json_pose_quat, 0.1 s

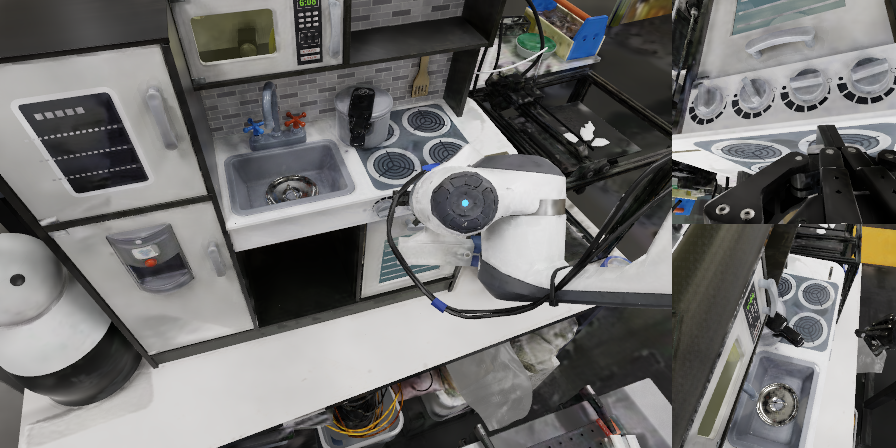R 549 149 564, 65 -27 -71, 36 93 -2, 0. Camera 66 474 1151, 61 -19 -77, -30 -95 0
{"arm": {"position": [0.549, 0.149, 0.564], "rotation": [0.374, 0.163, 0.910, -0.080], "gripper": 0.000}}

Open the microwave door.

{"arm": {"position": [0.555, 0.184, 0.649], "rotation": [0.415, 0.089, 0.903, -0.068], "gripper": 0.040}}
